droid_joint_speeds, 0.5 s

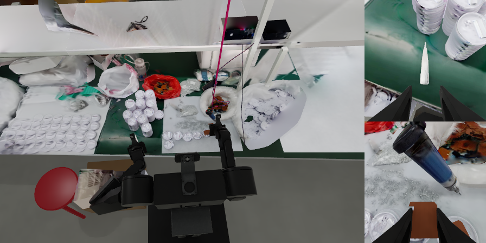R joints -6 8 1 -98 -20 3 55, 468 -206 83, 73 20 -65, 12 -98 -17, 31. L joints 3 -38 -37 118 25 61 -56, 366 282 92, 65 17 -74, 26 -97 1, 37. Camera -182 32 1351, 48 -3 -88, -8 -100 -1

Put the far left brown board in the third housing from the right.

[0.02, -0.13, 0.23, -0.03, 0.32, -0.09, 0.14, 0.73, 0.00, 0.00, 0.00, 0.00, 0.00, 0.00, 0.00, 0.62]
